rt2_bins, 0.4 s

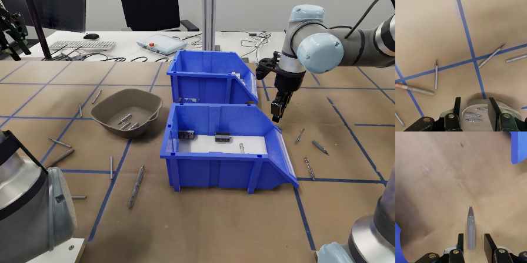R 529 -243 47, 0 0 -100, 84 -55 0, 27. L 530 522 254, 0 -23 -97, 97 -26 6, 34. Camera -68 -18 508, 74 5 -67, 5 -100 -2

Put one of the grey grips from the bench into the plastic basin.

0 128 128 114 128 128 128 176 128 128 128 128 128 128 158
